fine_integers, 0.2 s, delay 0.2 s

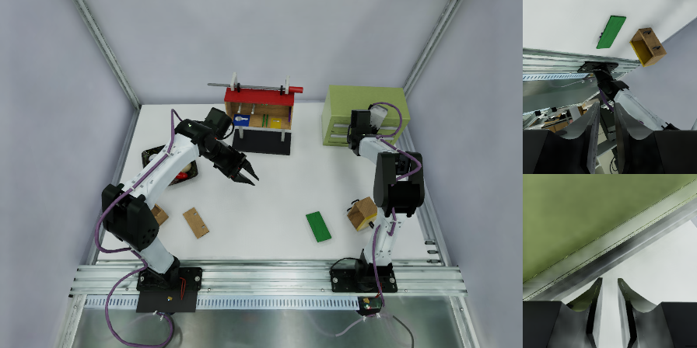R 505 -375 76, 66 -48 -58, -58 -81 1, 17. L 250 42 219, -2 -58 -82, 67 -61 42, 17. Camera -174 2 951, 51 1 -86, 1 -100 -1
50519,-37474,7555,24371,-7790,12562,1736,24953,4207,21858,23870,9130,-3141,1685

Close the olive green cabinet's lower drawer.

49650,-37131,7775,24440,-7831,12736,1839,24962,4208,21884,23862,9115,-3114,1614
